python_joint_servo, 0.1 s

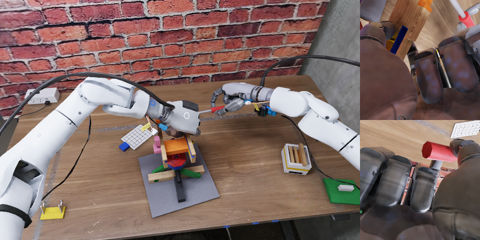R joints -22 -59 -36 -101 1 -2 27, 617 -147 219, -2 50 -87, -100 -1 2, 15, tips -53 -154 227, -52 -176 228, -26 -147 133, -5 -150 127, 11 -158 120. L joints -10 38 62 -87 69 -63 6, 531 -28 214, 50 -8 -86, 2 -99 11, 10, tips -67 159 213, -67 176 214, -34 149 119, -14 153 120, 4 157 115. Camera 41 66 873, 64 -10 -76, -15 -99 0
right.servo_j([-0.391, -1.034, -0.637, -1.767, 0.012, -0.031, 0.463])
right.gripper.move(0.015)
right.move_thumb(-0.053, -0.154, 0.227)
right.move_index(-0.052, -0.176, 0.228)
right.move_middle(-0.026, -0.147, 0.133)
right.move_ring(-0.005, -0.150, 0.127)
right.move_little(0.011, -0.158, 0.120)
left.servo_j([-0.182, 0.667, 1.078, -1.510, 1.213, -1.100, 0.099])
left.gripper.move(0.010)
left.move_thumb(-0.067, 0.159, 0.213)
left.move_index(-0.067, 0.176, 0.214)
left.move_middle(-0.034, 0.149, 0.119)
left.move_ring(-0.014, 0.153, 0.120)
left.move_little(0.004, 0.157, 0.115)

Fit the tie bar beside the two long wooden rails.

right.servo_j([-0.391, -1.029, -0.639, -1.779, 0.009, -0.044, 0.461])
right.gripper.move(0.000)
right.move_middle(-0.026, -0.147, 0.132)
left.servo_j([-0.212, 0.683, 1.121, -1.518, 1.204, -1.080, 0.112])
left.gripper.move(0.000)
left.move_thumb(-0.067, 0.158, 0.213)
left.move_middle(-0.034, 0.149, 0.120)
